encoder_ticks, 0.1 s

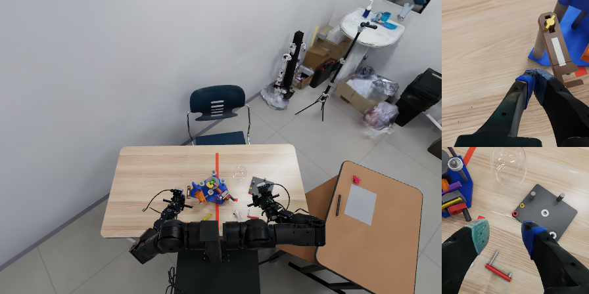R joints 3 94 -52 124 77 -19 6, 261 -214 208, 73 24 -64, 32 -95 1, 30. L joints 10 -46 27 96 -41 8 14, 288 191 91, 74 -20 -65, -26 -97 0, 0. Camera -172 -30 1359, 53 0 -85, -1 -100 -1
2083,3120,1456,3455,2927,1830,2113,30,2163,1525,2351,3139,1584,2143,2211,0

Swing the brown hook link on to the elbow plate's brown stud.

2083,3120,1456,3455,2927,1830,2113,31,2158,1538,2363,3155,1599,2162,2221,0
